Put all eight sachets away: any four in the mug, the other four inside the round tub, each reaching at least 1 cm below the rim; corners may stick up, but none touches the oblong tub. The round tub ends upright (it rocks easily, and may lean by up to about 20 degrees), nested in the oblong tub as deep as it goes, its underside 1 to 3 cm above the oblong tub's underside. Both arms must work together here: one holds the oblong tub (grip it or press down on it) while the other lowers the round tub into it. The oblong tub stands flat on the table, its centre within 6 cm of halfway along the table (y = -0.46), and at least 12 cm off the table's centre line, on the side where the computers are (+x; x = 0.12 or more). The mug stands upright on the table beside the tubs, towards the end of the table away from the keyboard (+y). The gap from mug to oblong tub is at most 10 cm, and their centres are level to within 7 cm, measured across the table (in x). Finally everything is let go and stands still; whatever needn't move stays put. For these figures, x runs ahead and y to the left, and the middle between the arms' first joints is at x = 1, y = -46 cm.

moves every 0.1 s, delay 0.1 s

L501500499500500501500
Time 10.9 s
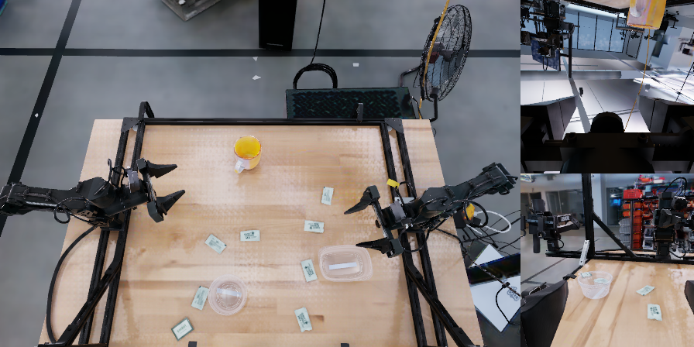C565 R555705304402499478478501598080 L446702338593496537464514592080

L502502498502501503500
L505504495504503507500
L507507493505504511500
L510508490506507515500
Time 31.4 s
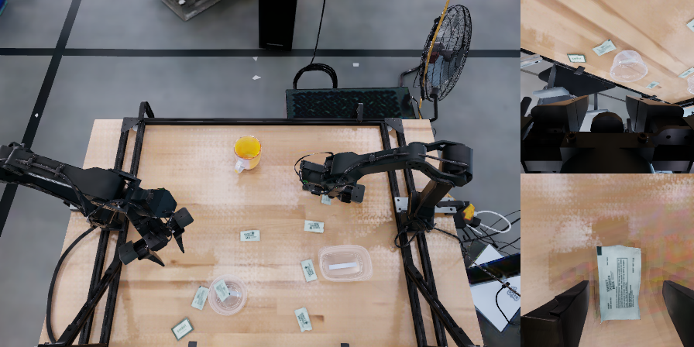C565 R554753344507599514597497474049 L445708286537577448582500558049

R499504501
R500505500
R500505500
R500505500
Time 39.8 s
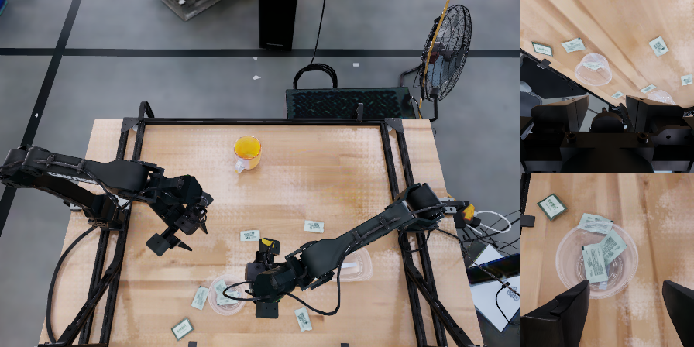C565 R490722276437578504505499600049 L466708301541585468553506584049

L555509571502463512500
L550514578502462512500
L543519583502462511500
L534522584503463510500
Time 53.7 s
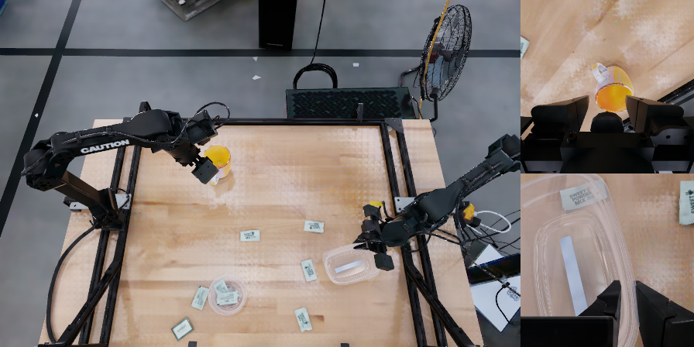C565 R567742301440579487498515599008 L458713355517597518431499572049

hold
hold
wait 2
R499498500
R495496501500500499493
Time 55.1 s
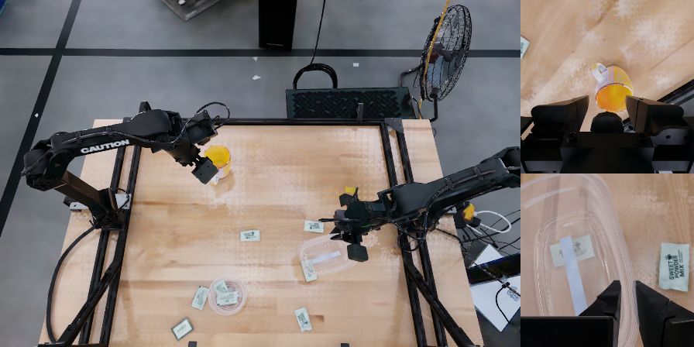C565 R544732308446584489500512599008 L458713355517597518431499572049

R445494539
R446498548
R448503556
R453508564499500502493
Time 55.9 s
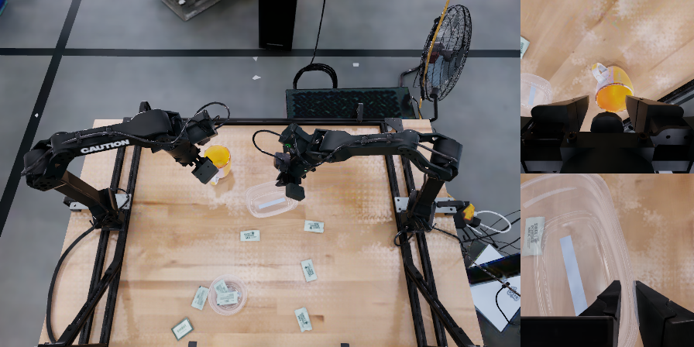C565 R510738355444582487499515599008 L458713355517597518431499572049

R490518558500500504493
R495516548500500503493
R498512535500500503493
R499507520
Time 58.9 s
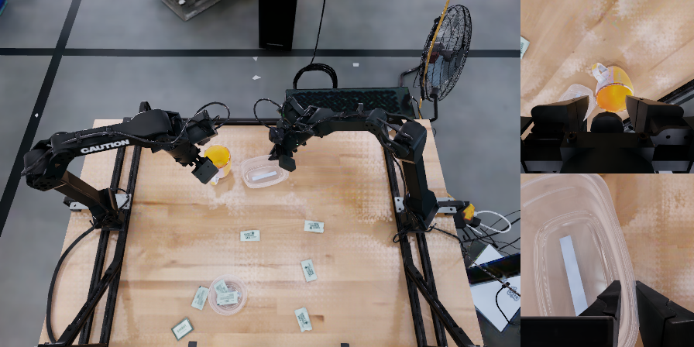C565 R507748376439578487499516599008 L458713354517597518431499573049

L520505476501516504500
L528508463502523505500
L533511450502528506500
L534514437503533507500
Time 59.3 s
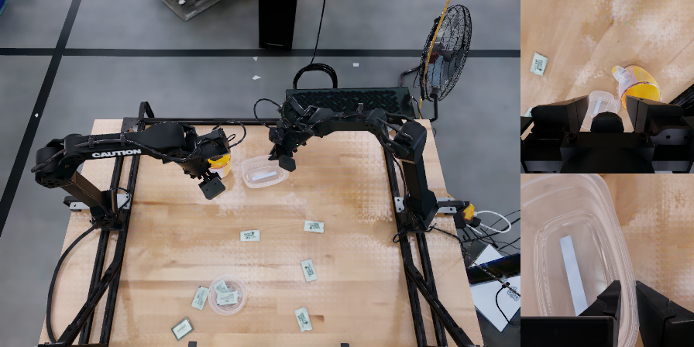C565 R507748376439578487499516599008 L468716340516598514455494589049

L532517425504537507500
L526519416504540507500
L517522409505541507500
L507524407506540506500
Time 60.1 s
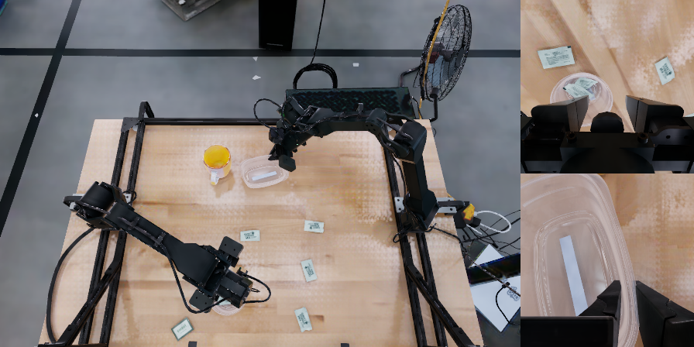C565 R507748376439578487499516599008 L472735272512599512557483580049

L482515455504520502500
L488510474502511502500
L496504490500504501500
hold
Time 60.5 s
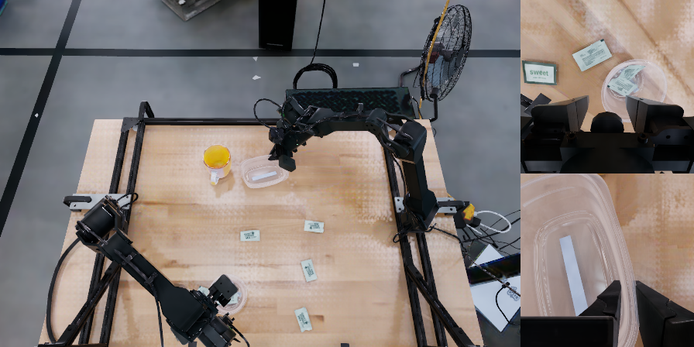C565 R507748376439578487499516599008 L467739259512598513571483568049

hold
hold
hold
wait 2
L500505499500500500485
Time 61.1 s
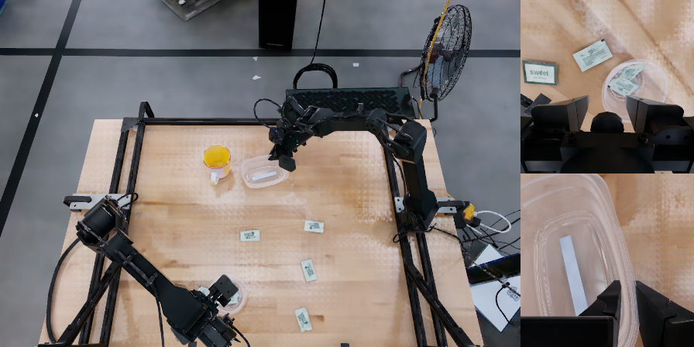C565 R507748376439578487499516599008 L467739260512598513571483568049

L500512500500500500485
L500515500500500500490
L500516500
L500511500
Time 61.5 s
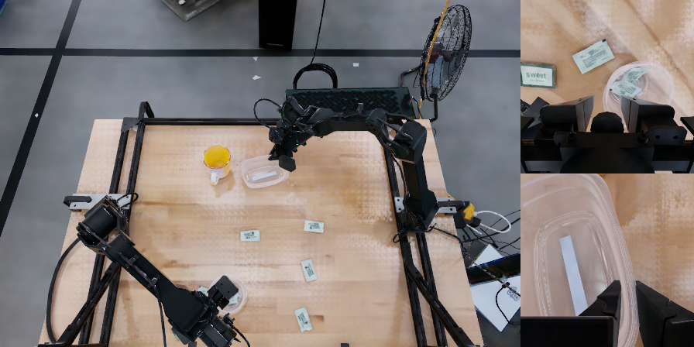C565 R507748376439578487499516599008 L467744260512598513571483568034

L500507499
L500506499
L500505500500500500465
L500503500500500500466
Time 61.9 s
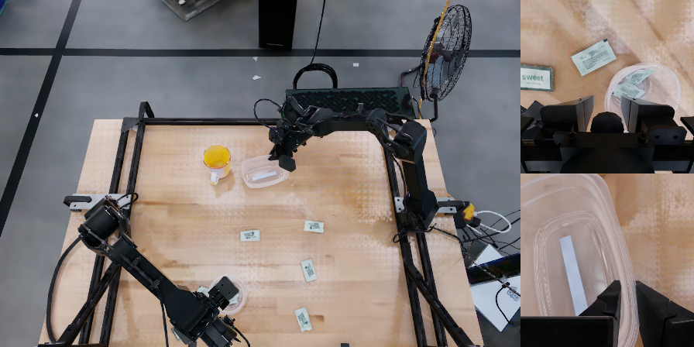C565 R507748376439578487499516599008 L467747260512598513571483568021

L500501500500500500479
L500500500501500500494
L500500500501500500494
L500501500500500500494
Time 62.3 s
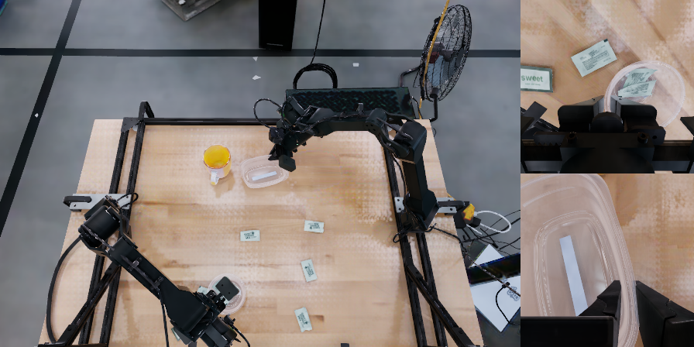C565 R507748376439578487499516599008 L467747260512598513571482568006

L501490505
L502481510
L504474518
L506473524
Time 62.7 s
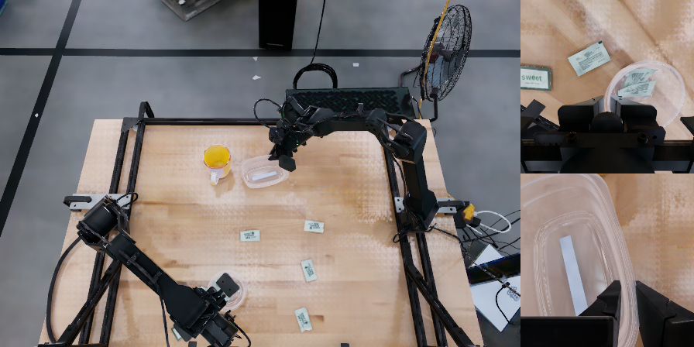C565 R507748376439578487499516599008 L467741263512598513571483568006

L507473528
L506474529500499500494
L507476529
L507477529
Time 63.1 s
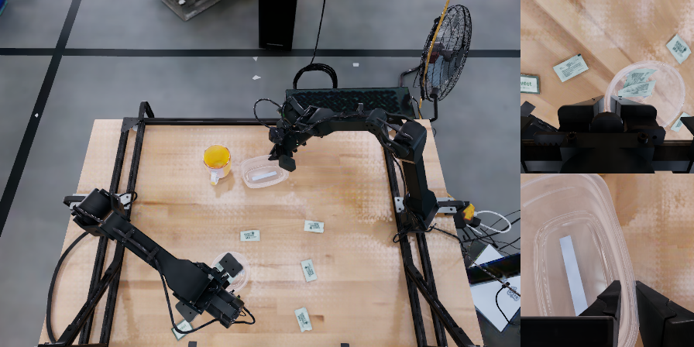C565 R507748376439578487499516599008 L471731275512599513570483569006

L504486518
L501495506
hold
hold
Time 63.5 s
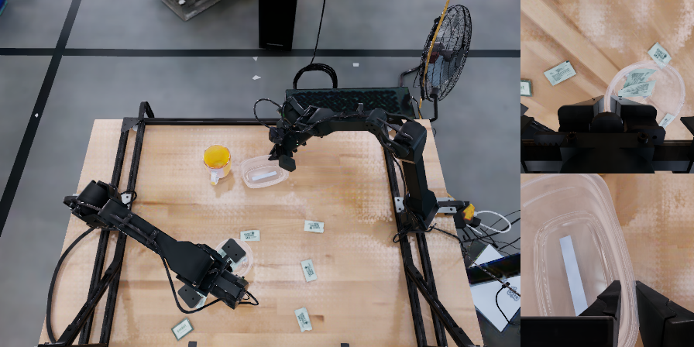C565 R507748376439578487499516599008 L472727279512599513571483568006

hold
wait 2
L504500505
L512501518
L523502537
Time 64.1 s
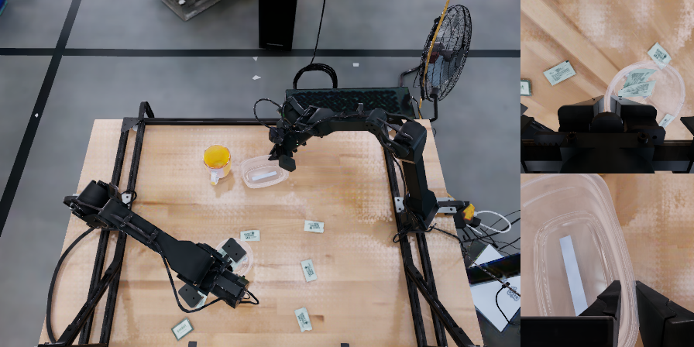C565 R507748376439578487499516599008 L474727281511599512571483569006

L532502556
L535503573
L531504585501500500494
L525504592
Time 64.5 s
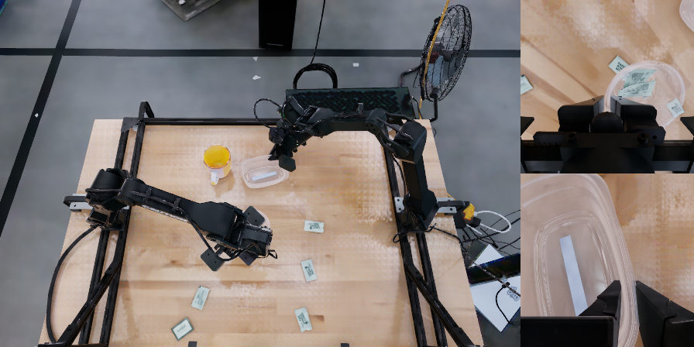C565 R507748376439578487499516599008 L487728309511599512571484569006

L517504594501500499494
L508503590501500499494
L500503578502501500494
L497502560
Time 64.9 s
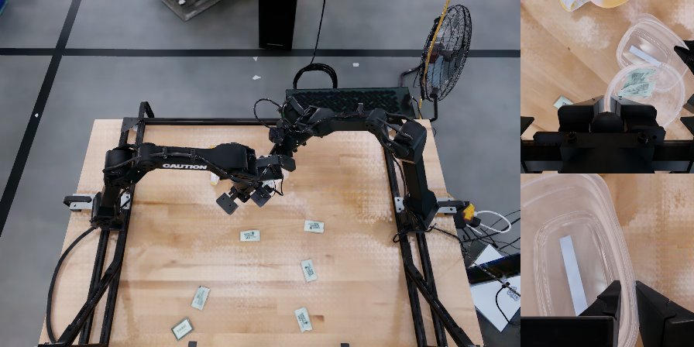C565 R507748376439578487499516599008 L491730344512599513571483569006

L496502537
L499500514
hold
hold
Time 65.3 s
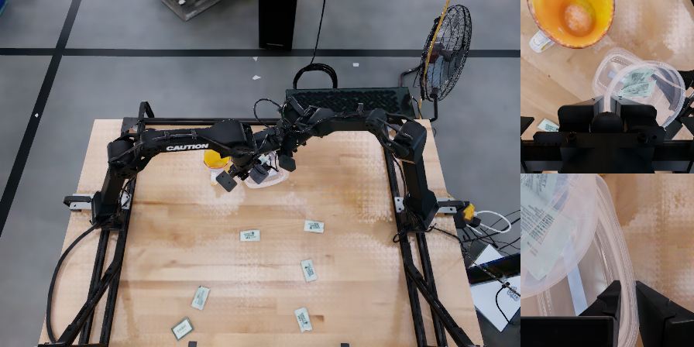C565 R507748376439578487499516599008 L491730353512598513571483568006

hold
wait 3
L500506501
L500512500
L500516500
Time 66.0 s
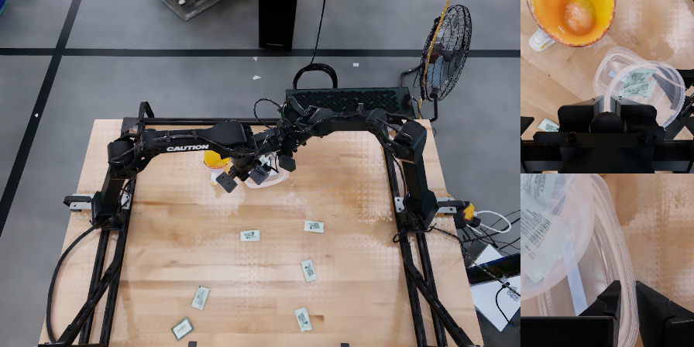C565 R507748376439578487499516599008 L491733353512598513571483568006

L500516500
L501515500
L500509500
L500506501
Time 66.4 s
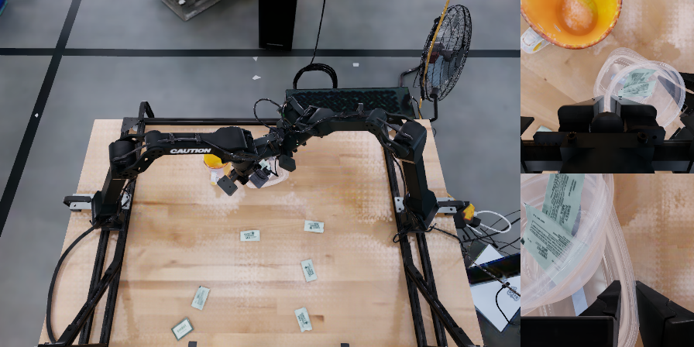C565 R507748376439578487499516599008 L491738353512599513571483568006

L500505500
L500506500
L499506500
L499505500
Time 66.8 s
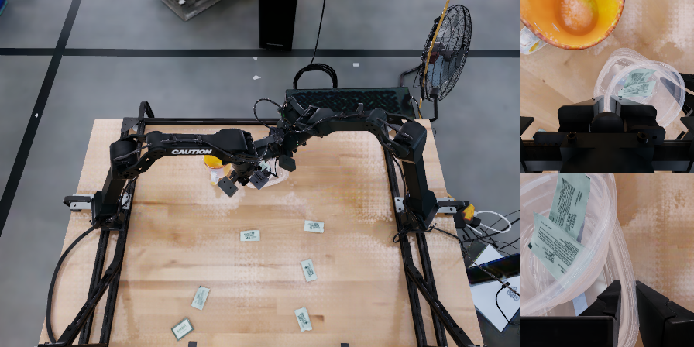C565 R507748376439578487499516599008 L491740353512598513571483568006

L500504500
L500502500500500500518
L500501500500500500518
L499501500500500500514
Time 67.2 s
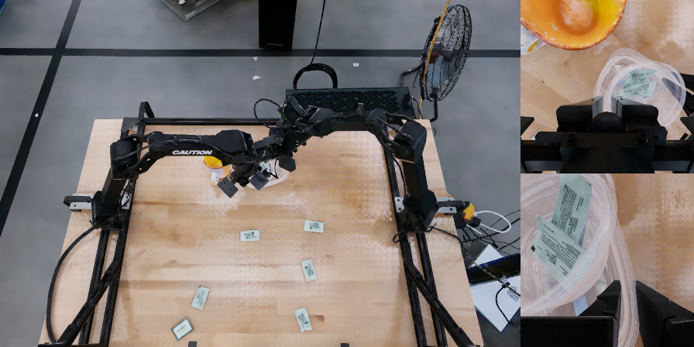C565 R507748376439578487499516599008 L491741353512598512571483568021

hold
hold
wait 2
R501501500500500500514
R500500500500500500513
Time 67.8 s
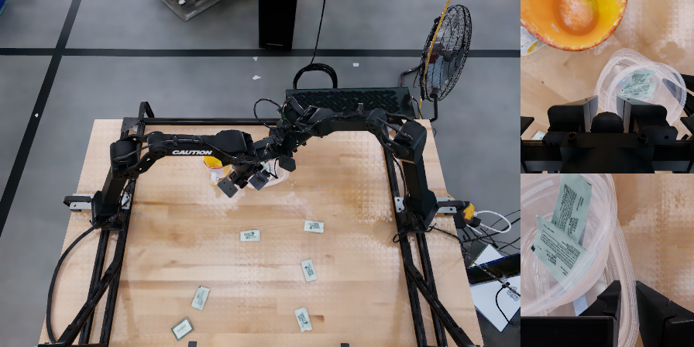C565 R507749376439578487499516599009 L491741353512598513571483568022

R500500499500500500510
R499498501
R499498501
hold
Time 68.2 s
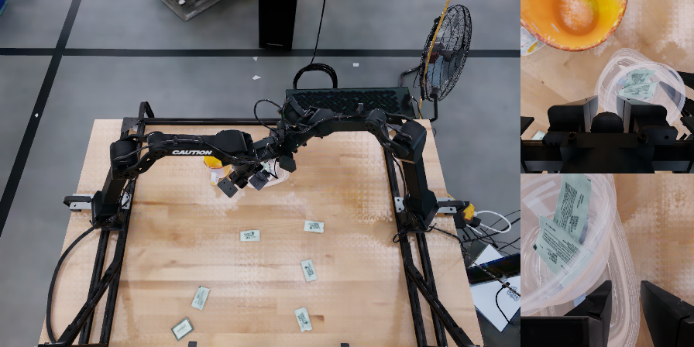C565 R508749376440579487499516599019 L491741353512598513571483568022

R510486502 L499484500
R522474504 L499467500
R529466506 L484459494
R529465506 L468462490
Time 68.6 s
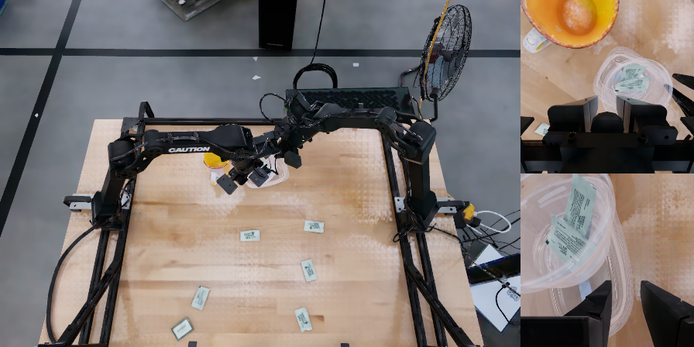C565 R514740378439578487499516599019 L489731353512598513571483568022

R530464506500500499531 L460465488500500500527
R531463506501500499531 L460465488500500500527
R519477503501500500519 L476479492500500500516
R506493501 L492493497
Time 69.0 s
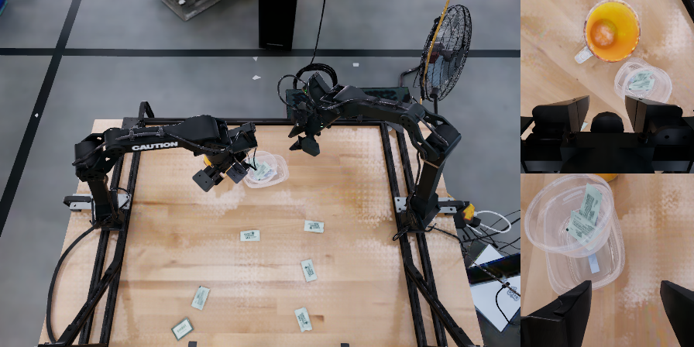C565 R524728380440579487499515599048 L476718349513598513571482568048

hold
hold
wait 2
L503502495500502500500
L507508480497510502500
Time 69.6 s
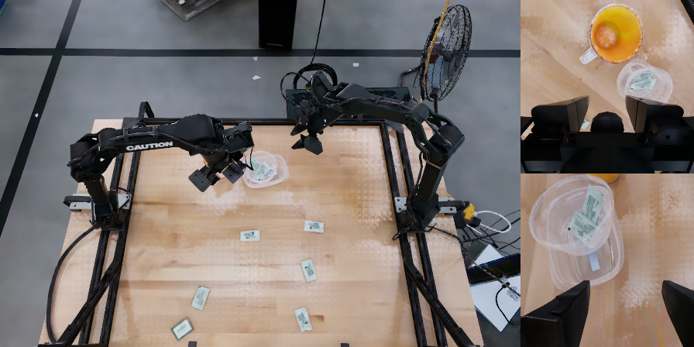C565 R525727380440579487499515599049 L475718348513598513571482568048

L513516459494521504500
L515524437491531505500
L513529419489539506500
L506533406487544507500
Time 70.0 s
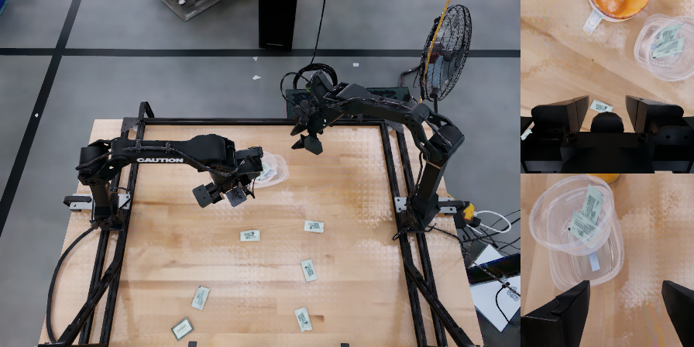C565 R525727380440579487499515599049 L479726326508600497593494537048

L495535397485548507500
L482535393484550507500
L469535396484549507500
L459532402484547507500
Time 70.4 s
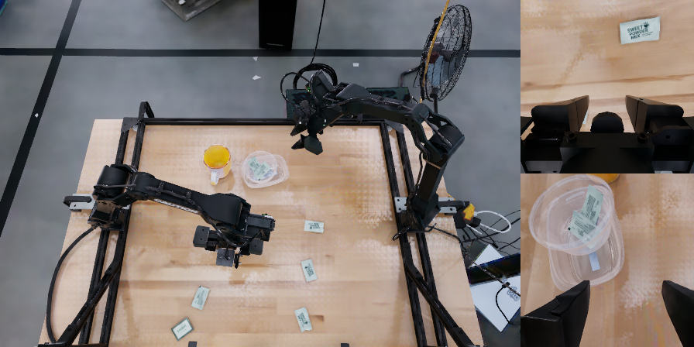C565 R525727380440579487499515599049 L472740285488596476596505471048

L451529413484543508500
L449525427486538507500
L454520444487530506500
L463515460490522504500
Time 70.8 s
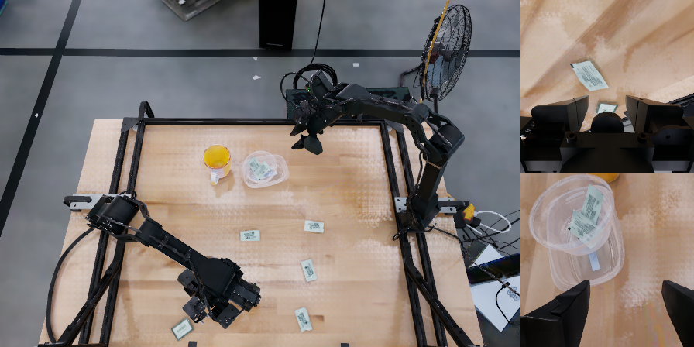C565 R525727380440579487499515599049 L452750256463588469567502425048

L476509477494513503500
L490503491498506501500
L498500499
hold
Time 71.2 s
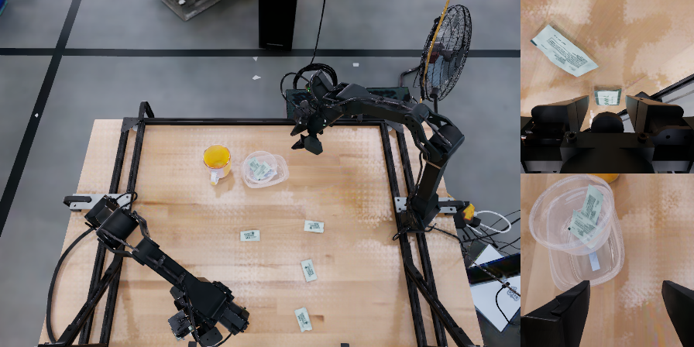C565 R525727380440579487499515599049 L446752250458585469558499418048

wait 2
L500502500500500500507
L500504500500500500507
L500505500
L500505500
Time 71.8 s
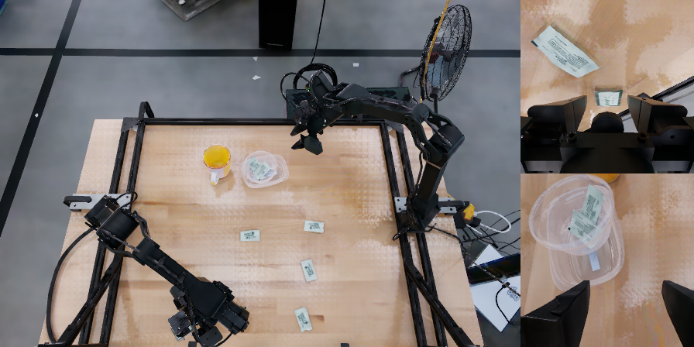C565 R525727380440579487499515599049 L446753251457585469558499418055

L500505500
L500505500
L500505500
L500505500
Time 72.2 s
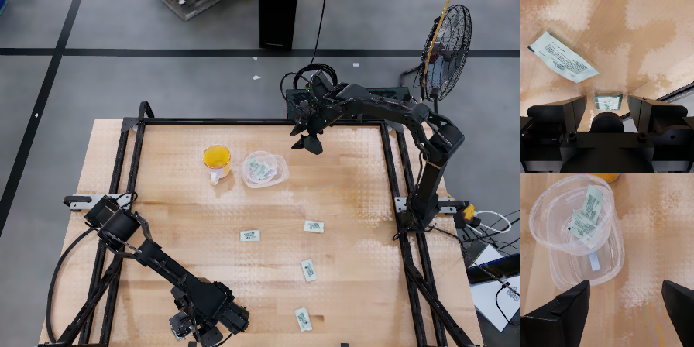C565 R525727380440579487499515599049 L446755250458585469558499418055

L500505500
L500500500
L500500500
hold
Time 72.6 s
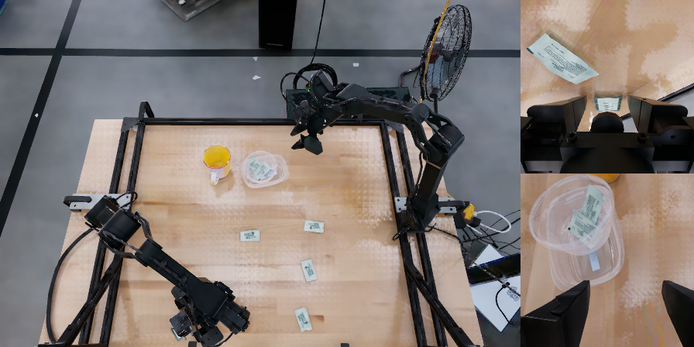C565 R525727380440579487499515599049 L446755250457585469558499418055

hold
L500502500500500500489
L500502500500500500489
L499502501500500500475
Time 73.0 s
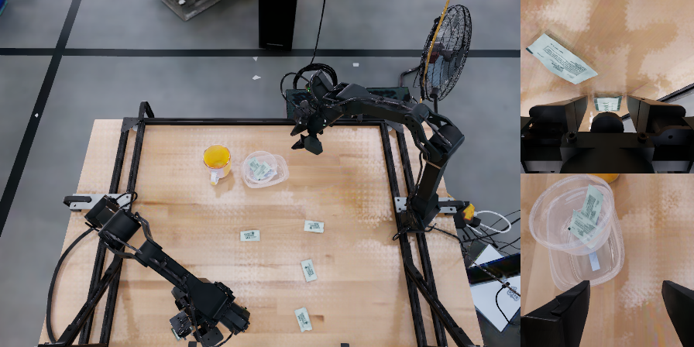C565 R525727380440579487499515599049 L446755250457585469558499418046

L500501500500500500481
L501496500499500499488
L500498500500500499490
L500499500500500500490
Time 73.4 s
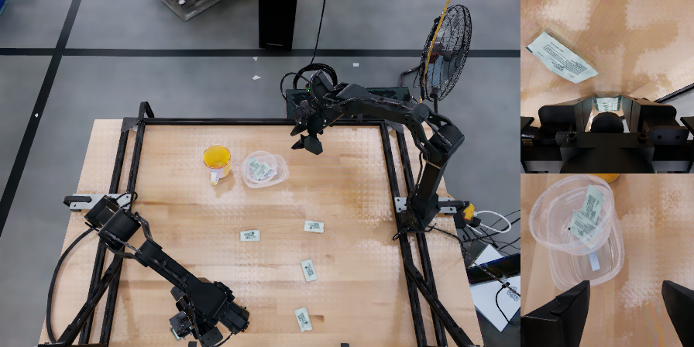C565 R525727380440579487499515599049 L446755250457585469558499418037

L501500501500500500490
L501489504503493499490
L501479507507485500490
L503469519509481500490
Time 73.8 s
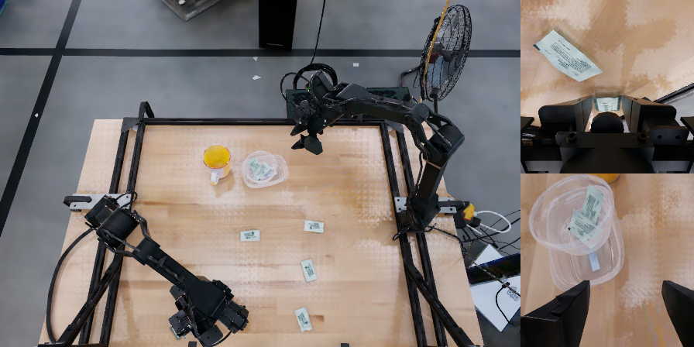C565 R525727380440579487499515599049 L447751252461587469565502424037

L504465530508481499490
L503477522505489499490
L501492506502496500490
hold
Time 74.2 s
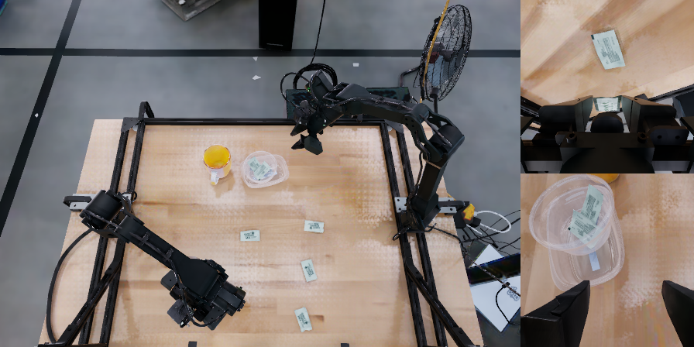C565 R525727380440579487499515599049 L448742259466589470577508436037

hold
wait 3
L504499504500499499490
L515497516503493499490
L528495532506486498490
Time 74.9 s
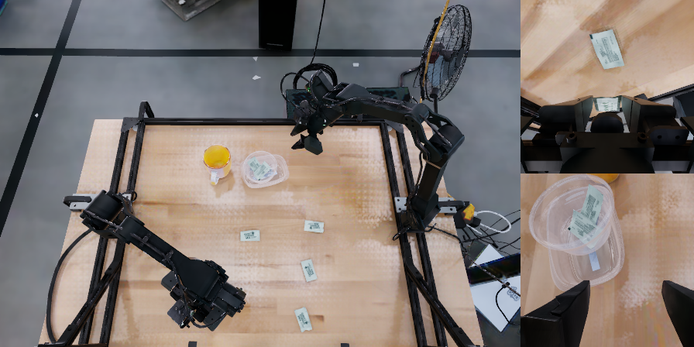C565 R525727380440579487499515599049 L450742261468590470578507438037

L538492550510478497490
L543489567512472497490
L544486582514468497490
L538484595516465498490
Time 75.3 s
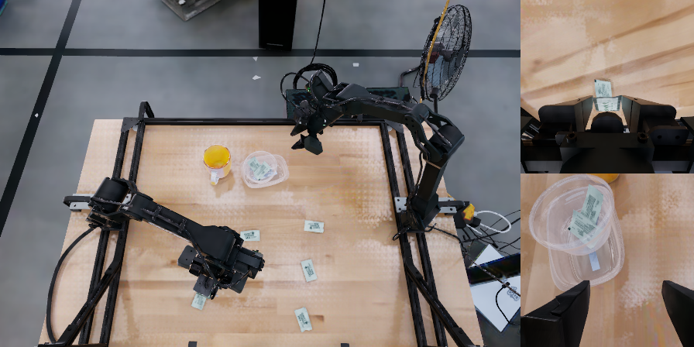C565 R525727380440579487499515599049 L467738285482595476595511472037

L528481605517462498490
L516479611517460499490
L503478611517460500490
L490477606517462500490
